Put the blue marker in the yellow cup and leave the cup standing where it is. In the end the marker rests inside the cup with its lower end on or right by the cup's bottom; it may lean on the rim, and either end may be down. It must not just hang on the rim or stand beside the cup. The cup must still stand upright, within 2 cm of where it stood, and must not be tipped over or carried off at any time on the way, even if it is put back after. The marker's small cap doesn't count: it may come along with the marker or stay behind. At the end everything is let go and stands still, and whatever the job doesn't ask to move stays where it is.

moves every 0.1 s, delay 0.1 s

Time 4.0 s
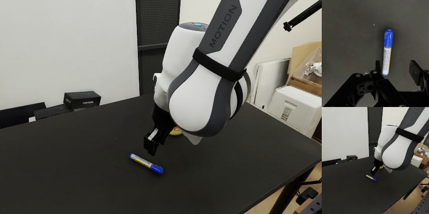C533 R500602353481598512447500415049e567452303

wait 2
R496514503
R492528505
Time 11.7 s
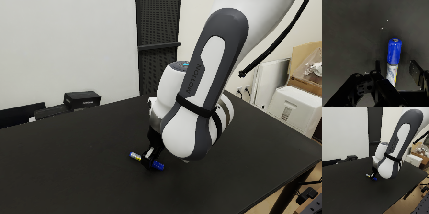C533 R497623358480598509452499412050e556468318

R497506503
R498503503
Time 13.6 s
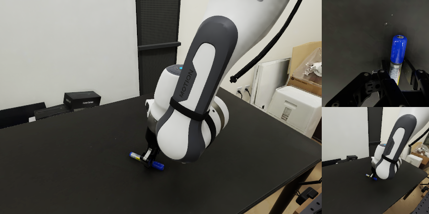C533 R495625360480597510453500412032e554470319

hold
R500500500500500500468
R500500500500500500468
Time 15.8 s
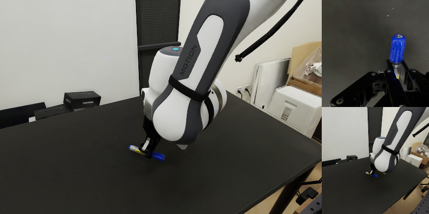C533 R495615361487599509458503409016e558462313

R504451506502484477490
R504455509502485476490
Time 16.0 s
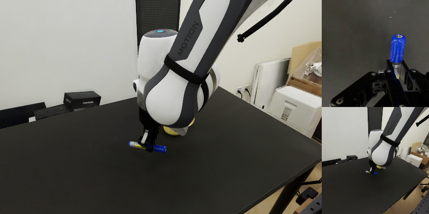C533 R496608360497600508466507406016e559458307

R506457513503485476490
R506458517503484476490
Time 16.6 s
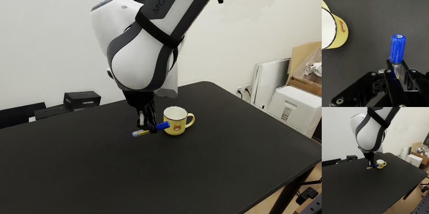C533 R499592364529595513494515401016e558456301

R506468531503484476490
R505473534503484476490
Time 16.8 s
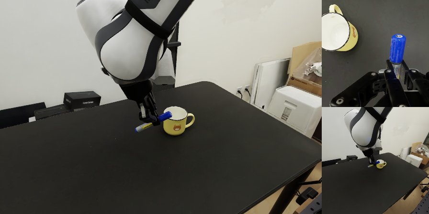C533 R501586367538591517504516401016e557456301

R506479537502484476490
R506482539502485476490
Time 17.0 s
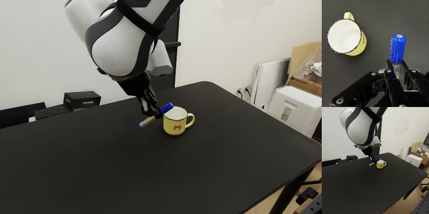C533 R503583371547586521515516402016e555458301

R506486540503485475490
R505489541503485475490
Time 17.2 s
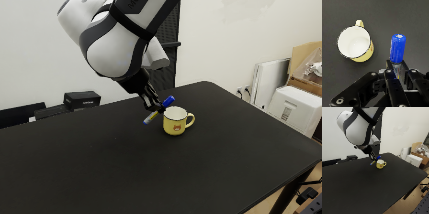C533 R505581376555580525524514404016e552460302

R501491531503489482490
R500493529502490484490
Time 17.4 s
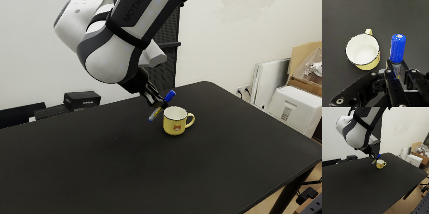C533 R507581381561573530533511406016e549463304

R501492527502491484490
R501491527503491484490
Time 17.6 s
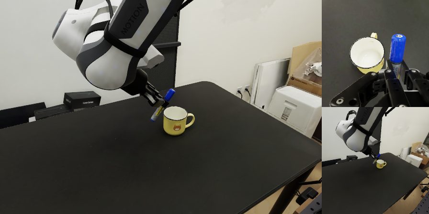C533 R508581384564569534539509408016e546466305

R499491521503494488490
R498492519503495490490
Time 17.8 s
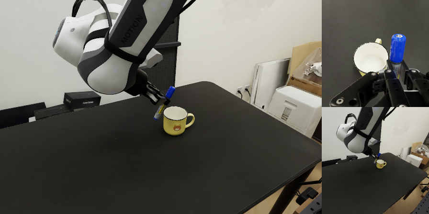C533 R509581387567564537543506410016e544468306

R498491517503495491490
R498491517503495491490
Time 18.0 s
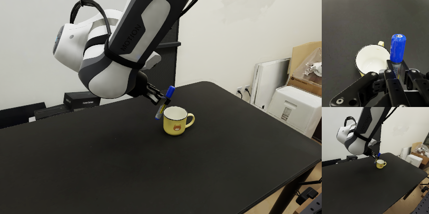C533 R509582389569562539546504411016e543470306

R498491516503496491490
R498491515503496491490
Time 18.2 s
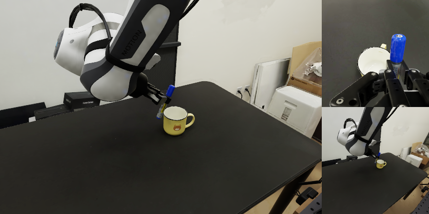C533 R510582391570559541549503413016e542471306

R498491515503496491490
R497491514503496492490
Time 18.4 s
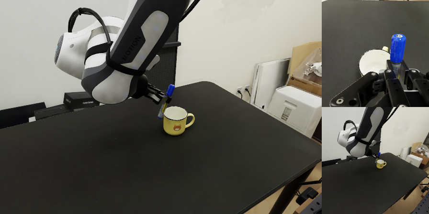C533 R510582392571557542551501414016e541472307

R496490511503498494490
R496489509503499496490
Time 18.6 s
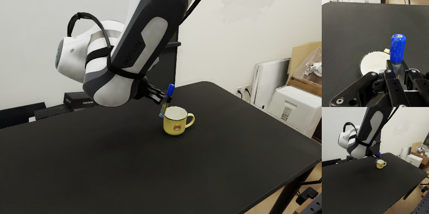C533 R511583393572554544552500415016e540473307

R495488507503499497490
R495488507503500498490
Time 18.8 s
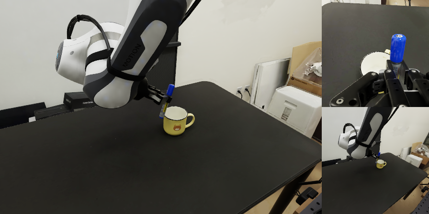C533 R511583394572554544553499415016e540474307

R496488506502500498490
R496488506502500498490
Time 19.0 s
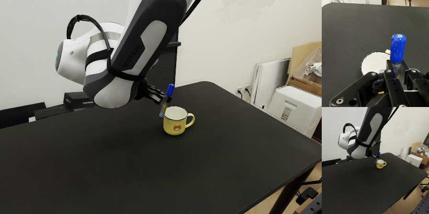C533 R511583394572553545553499415016e540474307

R496491505
R497495503
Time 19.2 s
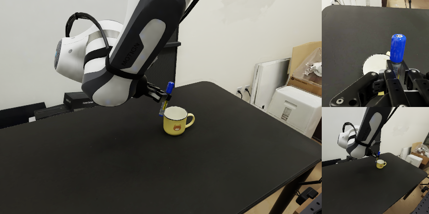C533 R510581395572553545553500415016e540474307

R499498501
hold
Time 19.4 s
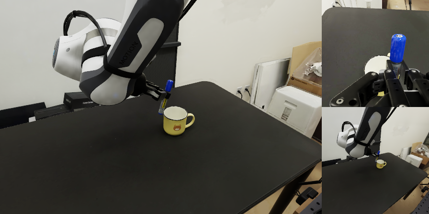C533 R509580395573552545553500415016e539474307

hold
hold
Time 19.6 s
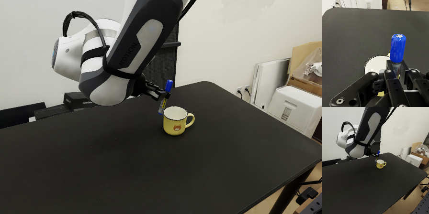C533 R509580395573551545553500415016e539475307

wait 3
R511500510
R522501520
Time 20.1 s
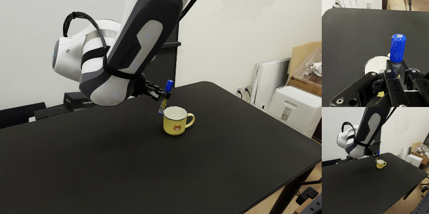C533 R510580395573551545553500415016e539475307

R522502519
R527508522
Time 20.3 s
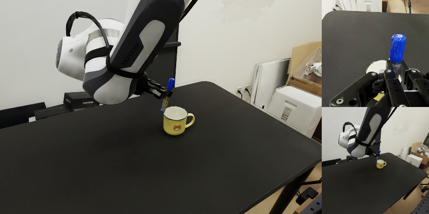C533 R512579398574550546553500415016e540475308

R530514523
R523513516
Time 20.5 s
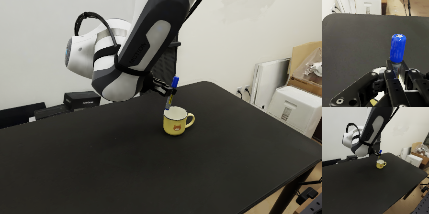C533 R516579402574549545552500415016e541475309

R517525511
R511537507
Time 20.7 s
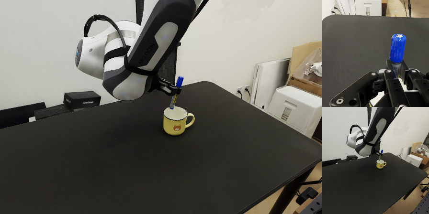C533 R520581405574550545552500415016e542475311

R506533503
R503537500
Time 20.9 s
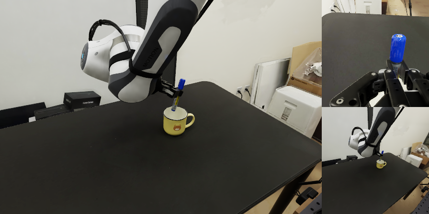C533 R522585406574550545553498415016e541476312

R499536500
R497535500502500503490
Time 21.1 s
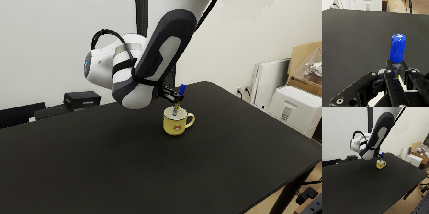C533 R523590406574550545553497415016e540478313

R496527501502500503490
R495524501502500503490
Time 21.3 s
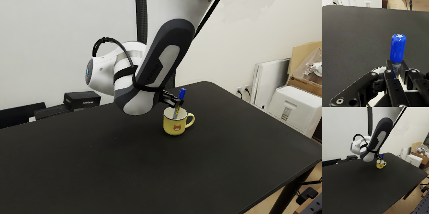C533 R523594405574550545553497415016e539481314

R494521501502500504490
R494520501502501504490
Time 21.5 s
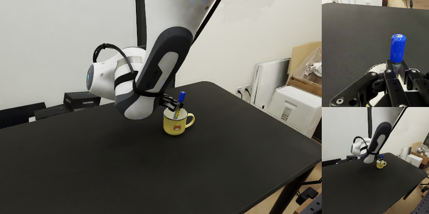C533 R523597406574549545553497416016e538483314

R494519500501501504490
R495518500501501504490
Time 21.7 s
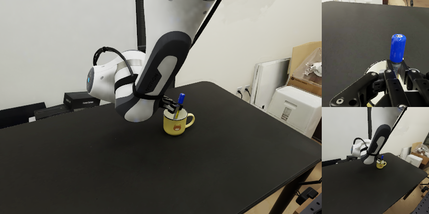C533 R523599406574549545553497416016e538484315

R495517499501501504490
R495517499501501504490
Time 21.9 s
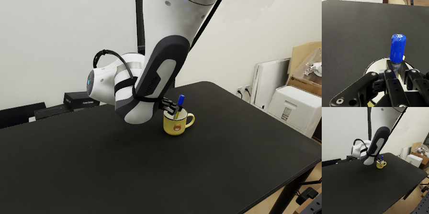C533 R522600406574549545554497416016e537485315

R495517498501501504490
R495515498501501504490
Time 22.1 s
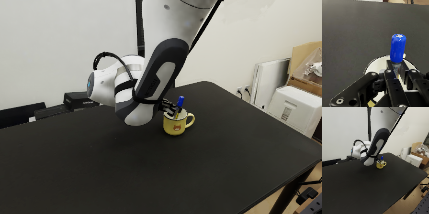C533 R522602406574549546554497416016e537486315

R495512498501501504490
R496509499501501504490
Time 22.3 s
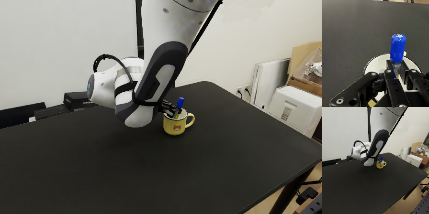C533 R522603406574549546554497416016e537487316

R496507499501501504490
R496507498501501504490
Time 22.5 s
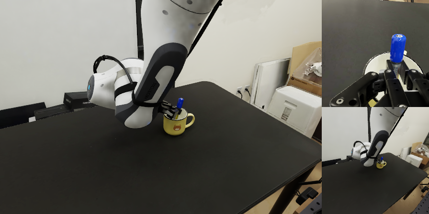C533 R522604406574549546554498416016e536487316

R497506498501501503490
R499505498
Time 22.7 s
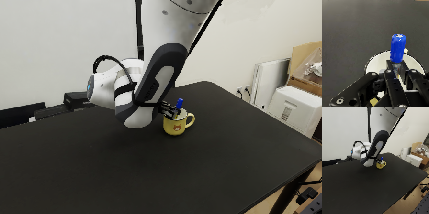C533 R521604406573550546553499415016e536488316

R500503499
R501502500
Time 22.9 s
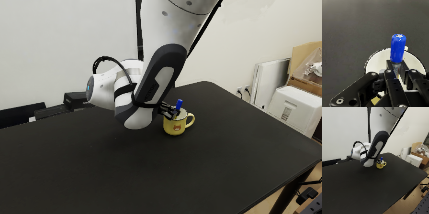C533 R521605405573550546553500415016e536488316

hold
hold
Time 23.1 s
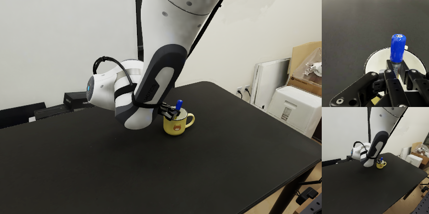C533 R521605405573551546553500415016e536488316

hold
hold
